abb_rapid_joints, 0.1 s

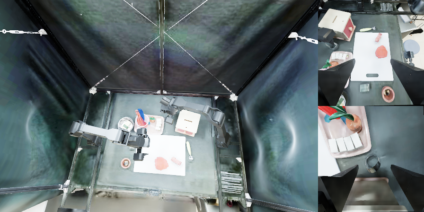R joints -29 117 91 -54 -2 -11, 195 -84 80, 5 17 -98, 96 -29 0, 78. L joints -10 91 87 -51 -5 -7, -67 59 224, -3 -57 -82, -100 5 0, 85. Camera -245 -32 1245, 40 2 -92, 2 -100 -2
T_ROB_R: MoveAbsJ [-29.1,117.2,90.9,-54.0,-1.9,-11.0], vmax, fine, tool0;
T_ROB_R: g_MoveTo 78.3;
T_ROB_L: MoveAbsJ [-10.2,91.1,86.7,-51.2,-4.6,-6.8], vmax, fine, tool0;
T_ROB_L: g_MoveTo 85.2;

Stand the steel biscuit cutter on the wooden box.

T_ROB_R: MoveAbsJ [-28.9,118.1,89.1,-51.4,-1.9,-10.8], vmax, fine, tool0;
T_ROB_R: g_MoveTo 80.4;
T_ROB_L: g_MoveTo 85.6;
